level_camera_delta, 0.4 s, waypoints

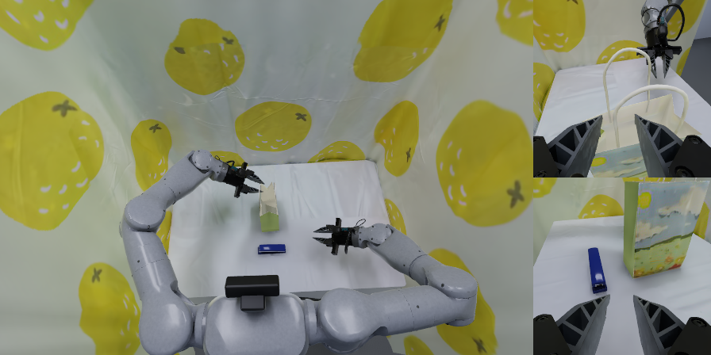R 169 1106 333, -85 48 21, 24 0 97, 22. L -46 997 491, 86 49 -13, -17 4 -98, 32. Camera 1239, -2 88 47, 100 2 0

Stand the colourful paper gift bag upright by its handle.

R500500499500500500501 L444458512501499500501
